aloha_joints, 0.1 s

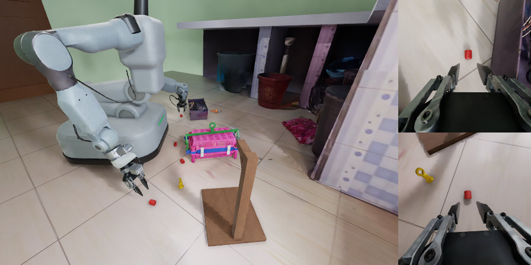R joints -132 26 16 96 78 24 14, 55 -502 74, 47 -17 -87, -34 -94 0, 41. L joints 94 -75 -39 -103 -83 -20 -79, 118 466 71, -14 47 -87, 95 30 1, 41. Camera 328 -1060 712, -2 87 -49, 100 3 0
[1.648, -1.306, -0.675, -1.791, -1.444, -0.341, -1.377, 0.40, -2.311, 0.461, 0.287, 1.675, 1.360, 0.419, 0.250, 0.41]

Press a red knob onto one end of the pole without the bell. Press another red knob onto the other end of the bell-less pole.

[1.637, -1.279, -0.669, -1.752, -1.463, -0.356, -1.358, 0.41, -2.258, 0.482, 0.269, 1.641, 1.362, 0.392, 0.236, 0.41]
